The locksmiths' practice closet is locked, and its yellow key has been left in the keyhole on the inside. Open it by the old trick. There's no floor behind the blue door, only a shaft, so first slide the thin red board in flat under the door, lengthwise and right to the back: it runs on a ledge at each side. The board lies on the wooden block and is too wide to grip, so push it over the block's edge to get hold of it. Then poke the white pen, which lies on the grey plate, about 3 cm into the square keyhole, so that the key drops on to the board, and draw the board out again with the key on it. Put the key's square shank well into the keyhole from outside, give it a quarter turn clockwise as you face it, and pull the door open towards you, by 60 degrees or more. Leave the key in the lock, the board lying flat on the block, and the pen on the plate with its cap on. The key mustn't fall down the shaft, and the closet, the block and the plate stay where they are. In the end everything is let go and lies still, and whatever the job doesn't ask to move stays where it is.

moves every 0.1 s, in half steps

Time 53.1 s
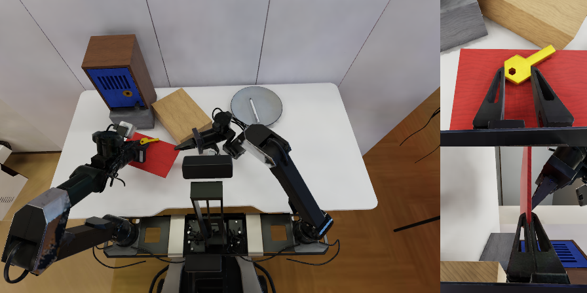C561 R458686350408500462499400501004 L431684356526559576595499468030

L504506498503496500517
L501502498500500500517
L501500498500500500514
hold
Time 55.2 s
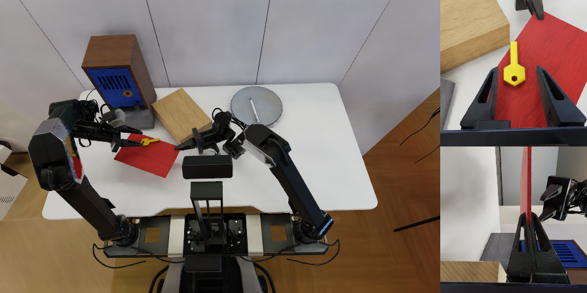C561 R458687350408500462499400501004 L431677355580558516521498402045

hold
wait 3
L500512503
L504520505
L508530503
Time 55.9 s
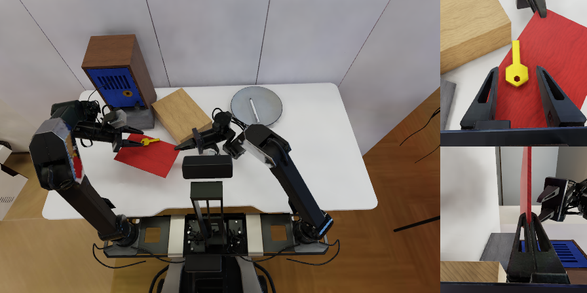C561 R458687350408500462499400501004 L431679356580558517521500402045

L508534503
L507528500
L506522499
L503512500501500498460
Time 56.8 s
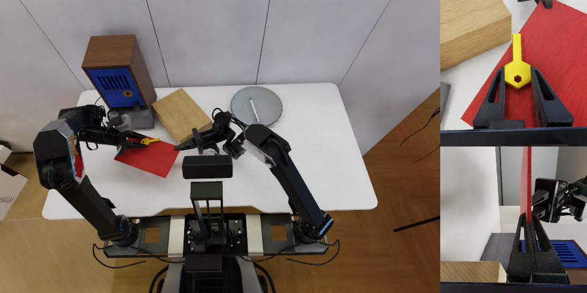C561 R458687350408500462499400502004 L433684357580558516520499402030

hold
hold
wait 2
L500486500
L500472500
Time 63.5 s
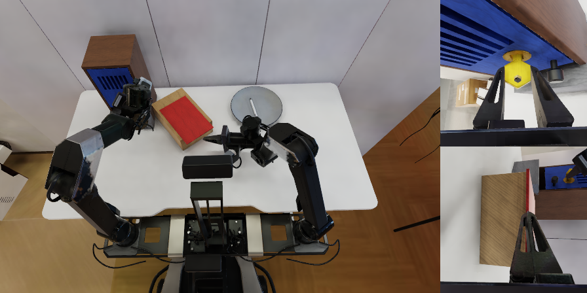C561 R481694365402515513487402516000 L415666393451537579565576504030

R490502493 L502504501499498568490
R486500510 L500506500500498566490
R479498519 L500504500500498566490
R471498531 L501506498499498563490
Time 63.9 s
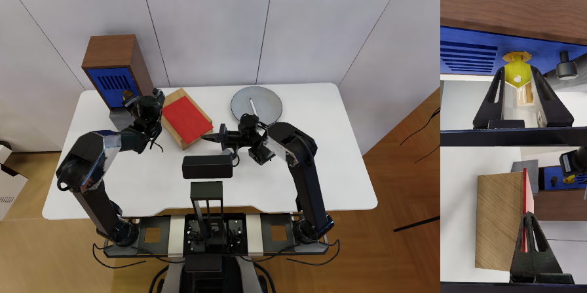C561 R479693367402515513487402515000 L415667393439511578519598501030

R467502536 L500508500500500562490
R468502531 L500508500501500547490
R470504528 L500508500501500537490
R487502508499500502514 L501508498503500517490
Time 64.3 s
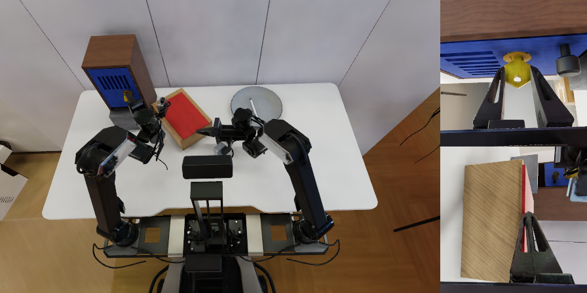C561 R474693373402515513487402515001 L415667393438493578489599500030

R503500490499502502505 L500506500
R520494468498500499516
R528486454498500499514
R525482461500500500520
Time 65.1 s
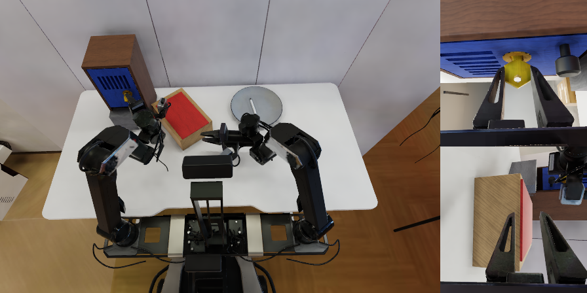C561 R480691365402515514487402517029 L415667393438492578488599501030

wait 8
L500500497501500488490
L500500497502502480490
L498500486495516489490
L495498477495528497490
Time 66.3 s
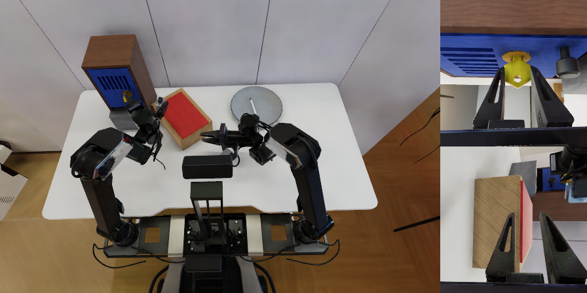C561 R480691365402515513487402517029 L414667393444497583500600504030

L492500470496532499490
L489500467496532502490
L486500468498532503490
L486500468499530502490
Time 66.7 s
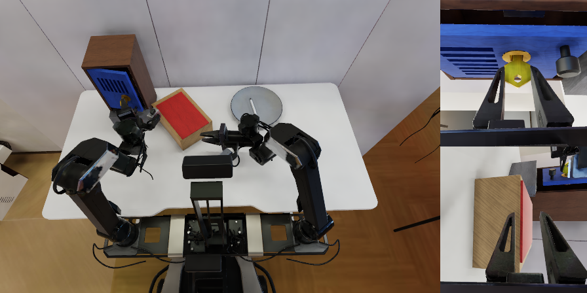C561 R480691365402515513487402517029 L413667387465497593500600503030

L483500468497530500490
L482500470497530500490
L479500471499530502490
L478500472499530502490
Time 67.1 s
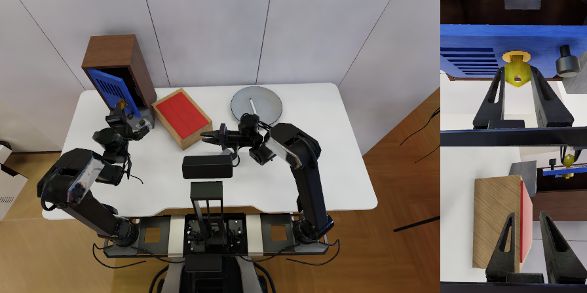C561 R480691365402515513487402517029 L410667383487498599501600503030

L476502475499530502490
L473500476499530502490
L472502478499530502490
L471500479499530502490
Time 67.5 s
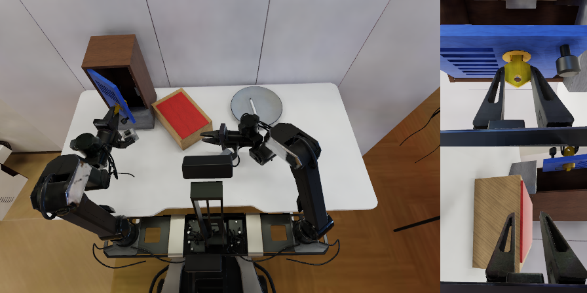C561 R480691365402515513487402517029 L407667378511498599501600502030

L469502481499528502490
L470502484499528502490
L469504488497530500490
L470502491499532502490
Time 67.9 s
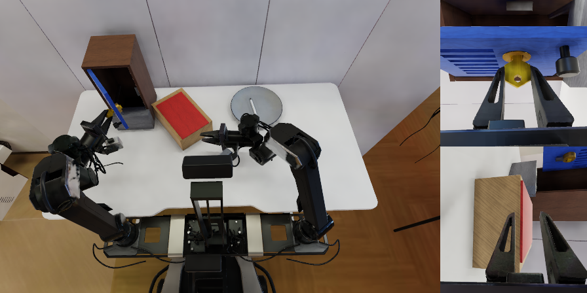C561 R480691365402515513487402517029 L402667375533498594501600502030

L469504492497530500490
L469504495498530499490
L472504498498526499490
L475504497500524500490
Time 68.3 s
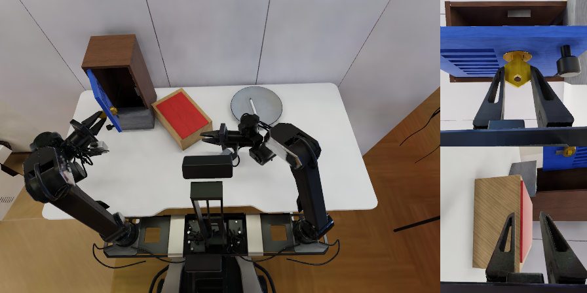C561 R480691365402515513487402517029 L397667373552498585501600501030

L483504500498512499490
L492504501
L499504502
hold
L499502502500500500514
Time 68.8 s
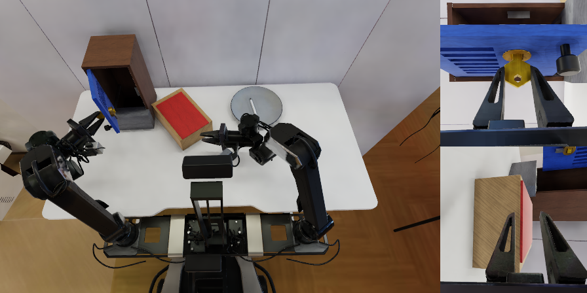C561 R480691365402515513487402517029 L396667373556498583501600501030

L499502502499500502512
L499502502499500502510
hold
hold
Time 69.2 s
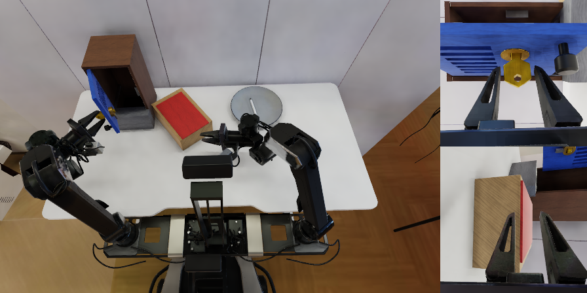C561 R480691365402515513487402517029 L396668373555499583501600500040

hold
hold
hold
L494498491500496500500
L488496482500492500500
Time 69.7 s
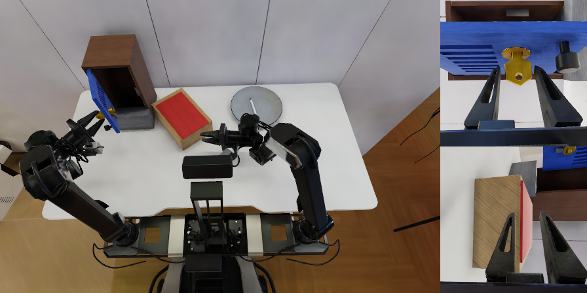C561 R480691365402515513487402517029 L395667373554499584501600501040

L477492464500484500500
L468490452500480500500
L471490458500482500500
L482492467500488500500
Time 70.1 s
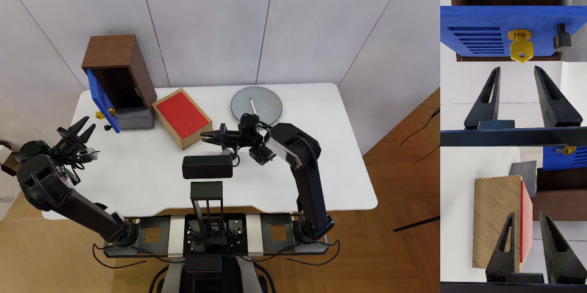C561 R480691365402515513487402517029 L390666366545499589501600501040

L493496483
L497498493
hold
hold
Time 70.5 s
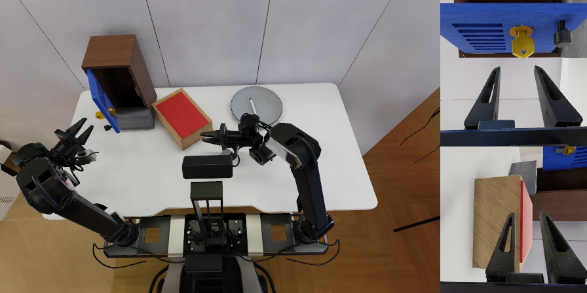C561 R480691365402515513487402517029 L389665364543499590501600501040

hold
hold
hold
hold
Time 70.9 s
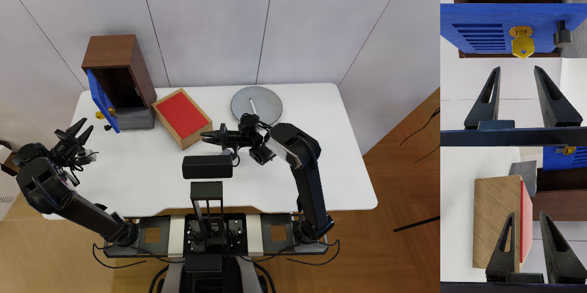C561 R480691365402515513487402517029 L389665364543499590501600501040

hold
hold
hold
hold
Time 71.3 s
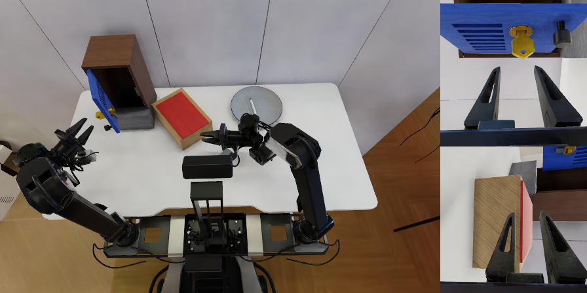C561 R480691365402515513487402517029 L389665364543499590501600501040

hold
hold
hold
hold
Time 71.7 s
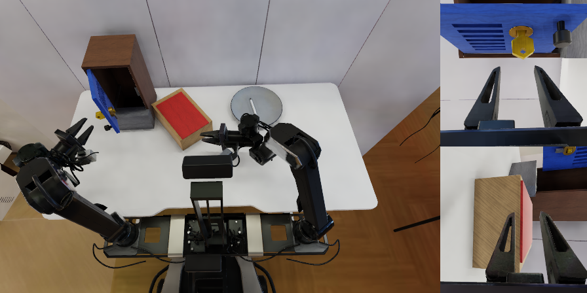C561 R480691365402515513487402517029 L389665364543499590501600501040

done
